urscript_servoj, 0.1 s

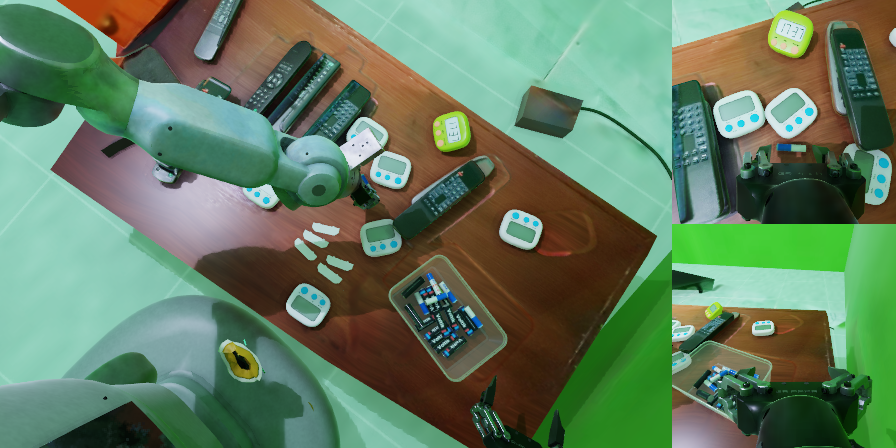R joints -88 70 47 106 11 -24 -28, 420 -320 146, 78 24 -58, 28 -96 -3, 103. L joints 6 -58 64 -79 -105 26 -42, 515 107 22, 35 -8 -93, -24 -97 0, 60. Camera 282 -40 1012, 13 13 -98, 70 -71 0
servoj([-1.5317, 1.2241, 0.8266, 1.8549, 0.1941, -0.4240, -0.4922]) # right
rq_move(0) # right
servoj([0.0977, -1.0125, 1.1256, -1.3807, -1.8392, 0.4454, -0.7293]) # left
rq_move(108) # left

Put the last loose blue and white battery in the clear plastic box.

servoj([0.0780, -1.0306, 1.1732, -1.3471, -1.8536, 0.4228, -0.7034]) # left
rq_move(117) # left
